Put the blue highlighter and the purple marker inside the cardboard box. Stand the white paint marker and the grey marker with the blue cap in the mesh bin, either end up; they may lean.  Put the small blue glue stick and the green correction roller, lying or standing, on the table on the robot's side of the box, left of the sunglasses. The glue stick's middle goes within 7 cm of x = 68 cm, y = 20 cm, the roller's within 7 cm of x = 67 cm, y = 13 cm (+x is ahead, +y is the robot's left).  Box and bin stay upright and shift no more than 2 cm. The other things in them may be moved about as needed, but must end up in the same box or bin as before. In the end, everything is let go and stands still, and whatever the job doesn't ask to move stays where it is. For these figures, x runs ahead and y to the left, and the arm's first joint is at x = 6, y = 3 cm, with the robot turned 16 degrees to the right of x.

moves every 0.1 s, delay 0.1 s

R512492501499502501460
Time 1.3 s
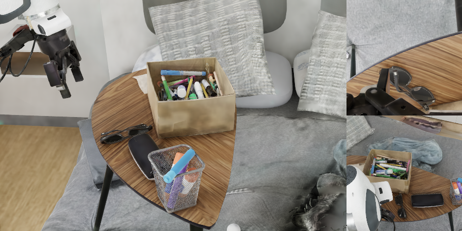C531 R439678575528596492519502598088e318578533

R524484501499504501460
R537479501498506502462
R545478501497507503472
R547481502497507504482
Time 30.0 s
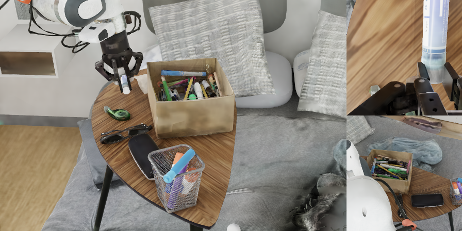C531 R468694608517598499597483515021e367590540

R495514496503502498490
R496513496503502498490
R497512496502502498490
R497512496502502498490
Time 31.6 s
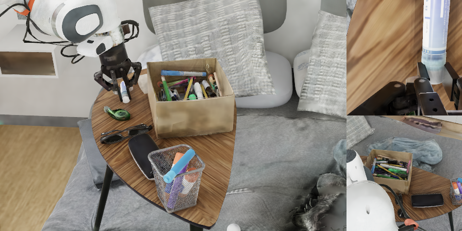C531 R467701608520598504597480513021e368590539

R496501496
R496501496498500500514
R497501496498500500511
R497501496498500500511
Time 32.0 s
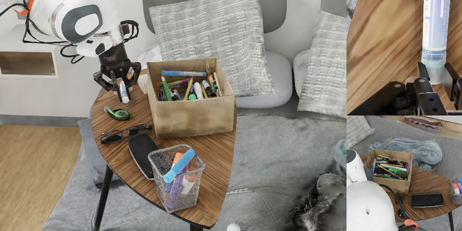C531 R467702608519598503597480513027e367590539

R499499498499500500505
R501496499
R501496499
R501496499
R501496499
R501496499
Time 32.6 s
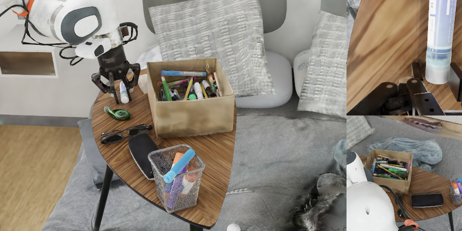C531 R466702607519598503597481513032e367590539

R500496500
R500497501
R500482501
R500468501500501501500
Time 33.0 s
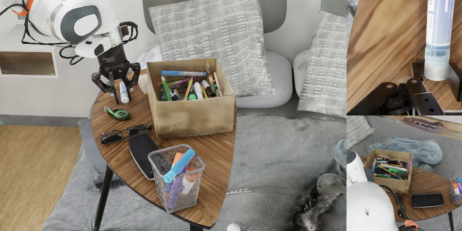C531 R466701607519598502597480513032e366589539

R505453490500504502500
R509444479501507503500
R513452470502507503500
R516463463503507504500
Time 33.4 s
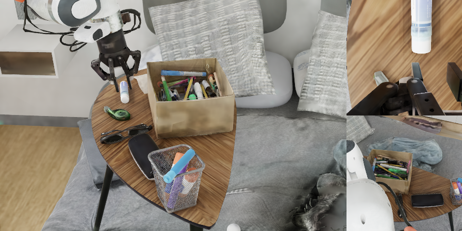C531 R468686601519598499598481506032e362586537

R517475462503505504500
R513488475503502504500
R513491476503502504500
R514491475503502504500
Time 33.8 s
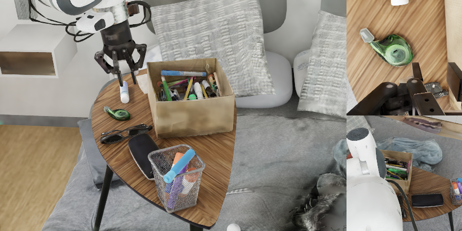C531 R472680590518598498598482500032e359585534

R516488469504503504500
R514489477504502503500
R515489474504502503500
R515490472503502503500
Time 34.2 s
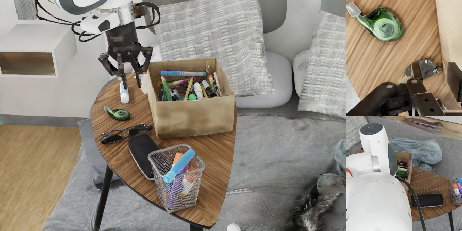C531 R475677580516599497599484494032e359584532

R517489467503503504500
R514492476504502503500
R515493475504502503500
R516493473504502503500
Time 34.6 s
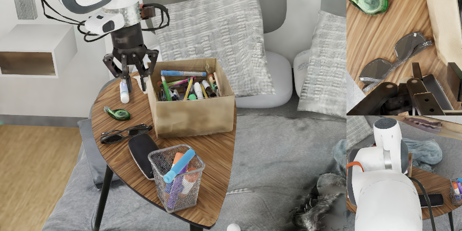C531 R479673569514599496598486488032e359584530

R519492468504503504500
R516495477504501503500
R519496475504501503500
R520498474505502503500
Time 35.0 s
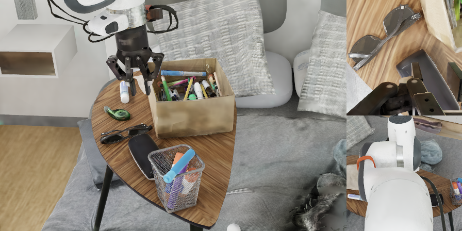C531 R482670559512599496598487483032e360585528

R523498468505503504500
R521500477505501503500
R523501476505501503500
R524502474505502503500
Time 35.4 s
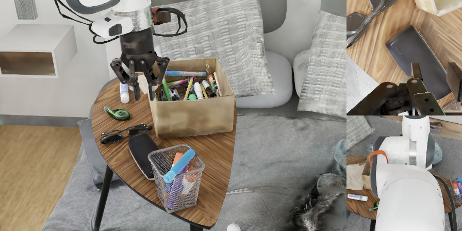C531 R485667547510599495597489477032e361585526

R526501469505503504500
R523502477505501503500
R525503475505501503500
R526503473505502503500
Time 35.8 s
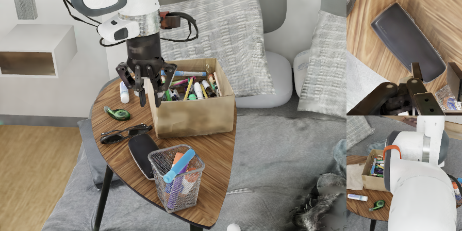C531 R489666538508600495596491473032e364587524

R528502468505503503500
R524504476505501502500
R525505475505501502500
R526505472505502503500
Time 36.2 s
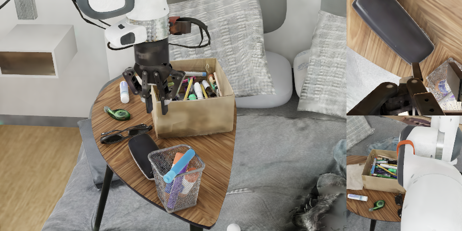C531 R493664526506600495594492467032e369589521

R528504466505503503500
R525505475505501502500
R527507473505501502500
R527508472505502502500
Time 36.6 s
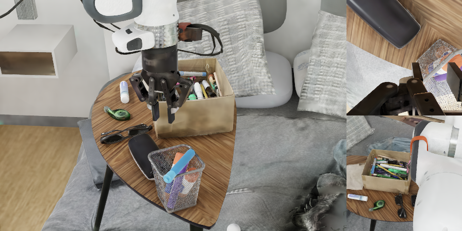C531 R496663517504600495592494462032e373592519

R527508470505502502500
R526509474505501502500
R524513478505501502500
R523516483505500502500
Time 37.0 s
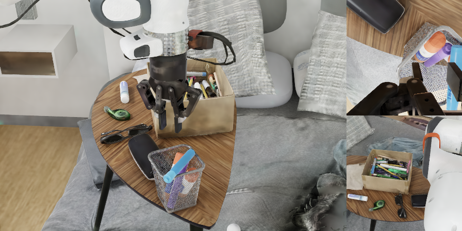C531 R500663506502600495590496457032e378596516

R521517487505500501500
R519517490505499501500
R517516492505499501500
R515514493505499500500
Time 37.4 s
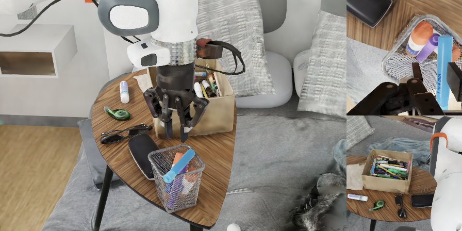C531 R503665502501600495589497455032e382600515

R515513493505499500500
R514513493504498500500
R513514494504498500500
R512514496504498501500
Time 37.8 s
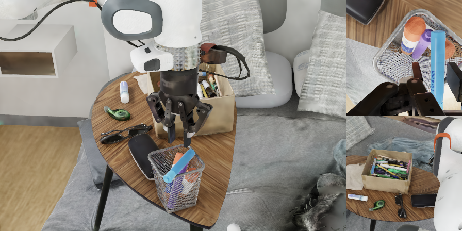C531 R504666500501600496588497453032e384602514

R511513498504498501500
R511511499504498500500
R511510500504497500500
R510510500504497500500
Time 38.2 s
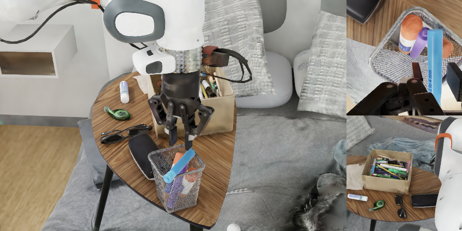C531 R505667499500600496588498453032e385603514

R509510500504497500500
R508510500504498500500
R506507500503498500500
R504503501
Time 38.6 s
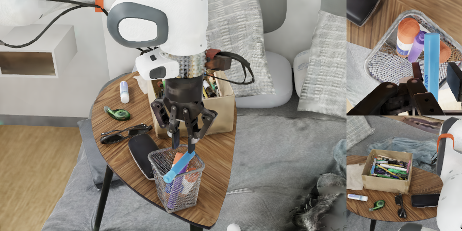C531 R507669498500600499589500455032e387605513

R502499502
R500497503
R498497502
R498499501
